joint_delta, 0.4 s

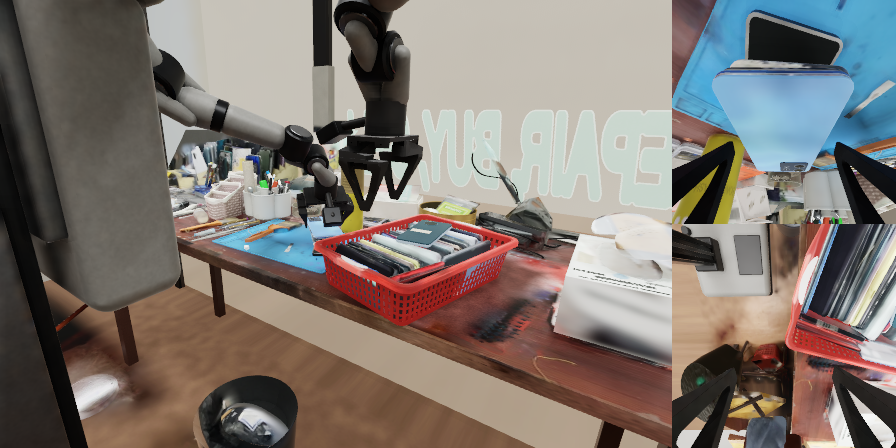R joints -54 73 -75 -142 -6 58 -57, 297 -175 224, -2 1 -100, 100 1 -2, 89. L joints -38 19 -59 -72 -68 8 -70, 538 123 70, 28 29 -92, -74 67 -2, 89. Camera -165 -428 349, 77 56 -30, 59 -81 0

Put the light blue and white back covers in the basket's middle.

L505491502513494500505501
